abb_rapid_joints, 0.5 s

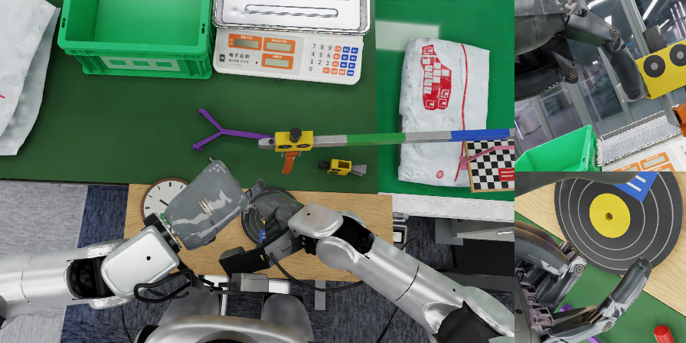R joints -34 -15 65 -94 27 42 22, 258 -11 81, -35 9 -93, 84 46 -28, 51, tips 73 124 118, 69 155 133, 26 100 80, 22 99 84, 8 124 87. L joints -32 19 -66 -125 -65 -35 26, 297 9 280, 54 -28 -79, -52 62 -58, 65, tips 47 -114 133, 25 -156 151, -11 -109 87, -17 -112 85, -26 -133 88. Camera 209 -22 908, 20 2 -98, 9 -100 0
T_ROB_R: MoveAbsJ [-33.6,-15.2,65.3,-93.6,27.0,42.4,21.6], vmax, fine, tool0;
T_ROB_R: g_MoveTo 50.7;
T_ROB_R: Set_thumb [73.0,124.0,117.8];
T_ROB_R: Set_index [69.3,155.4,132.9];
T_ROB_R: Set_middle [26.0,100.2,80.3];
T_ROB_R: Set_ring [22.4,98.6,83.6];
T_ROB_R: Set_little [8.2,123.9,87.2];
T_ROB_L: MoveAbsJ [-32.0,18.9,-65.6,-125.5,-65.4,-35.4,26.1], vmax, fine, tool0;
T_ROB_L: g_MoveTo 65.4;
T_ROB_L: Set_thumb [46.6,-114.4,133.3];
T_ROB_L: Set_index [25.1,-155.9,151.0];
T_ROB_L: Set_middle [-11.1,-109.1,86.9];
T_ROB_L: Set_ring [-17.1,-111.6,85.2];
T_ROB_L: Set_little [-26.3,-133.0,88.5];

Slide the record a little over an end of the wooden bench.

T_ROB_R: MoveAbsJ [-34.1,-12.5,66.4,-92.2,27.6,44.5,23.4], vmax, fine, tool0;
T_ROB_R: g_MoveTo 55.6;
T_ROB_R: Set_thumb [72.7,124.6,117.4];
T_ROB_R: Set_ring [22.4,98.6,83.7];
T_ROB_L: g_MoveTo 69.7;
T_ROB_L: Set_thumb [46.5,-114.6,133.1];
T_ROB_L: Set_index [25.0,-155.2,150.9];
